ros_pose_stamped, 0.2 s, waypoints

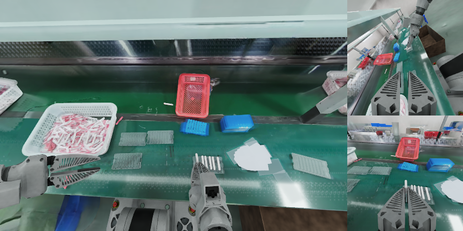R 450 -232 55, 75 6 -66, 11 -99 3, 6. L 417 111 166, 37 -75 -55, -83 0 -56, 26. Camera 332 -165 611, 53 6 -85, 5 -100 -4
right_pose: {position: {x: 0.4495, y: -0.2325, z: 0.0550}, orientation: {x: -0.910, y: -0.055, z: -0.411, w: 0.011}}
right_gripper: {position: 0.0061}
left_pose: {position: {x: 0.4174, y: 0.1112, z: 0.1655}, orientation: {x: 0.530, y: -0.701, z: 0.467, w: 0.092}}
left_gripper: {position: 0.0259}

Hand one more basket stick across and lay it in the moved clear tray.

right_pose: {position: {x: 0.4502, y: -0.2400, z: 0.0356}, orientation: {x: -0.912, y: -0.026, z: -0.409, w: 0.013}}
right_gripper: {position: 0.0000}
left_pose: {position: {x: 0.4169, y: 0.1117, z: 0.1640}, orientation: {x: 0.532, y: -0.701, z: 0.465, w: 0.092}}
left_gripper: {position: 0.0268}
